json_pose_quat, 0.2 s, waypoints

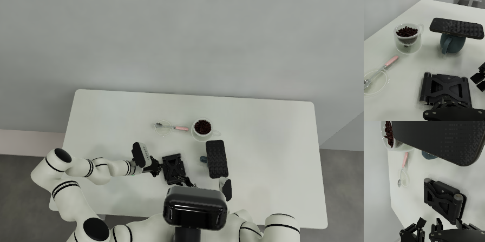R 250 20 73, 56 62 -56, -63 -12 -77, 34. L 316 94 78, 23 -60 -76, -93 -36 0, 0. Camera -32 2 1367, 40 0 -92, -2 -100 -1
{"right": {"position": [0.250, 0.020, 0.073], "rotation": [0.464, -0.745, 0.473, -0.080], "gripper": 0.034}, "left": {"position": [0.316, 0.094, 0.078], "rotation": [0.195, 0.773, -0.532, 0.285], "gripper": 0.000}}

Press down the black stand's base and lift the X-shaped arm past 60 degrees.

{"right": {"rotation": [0.464, -0.744, 0.473, -0.079], "gripper": 0.033}, "left": {"position": [0.315, 0.094, 0.076], "rotation": [0.195, 0.774, -0.531, 0.285]}}
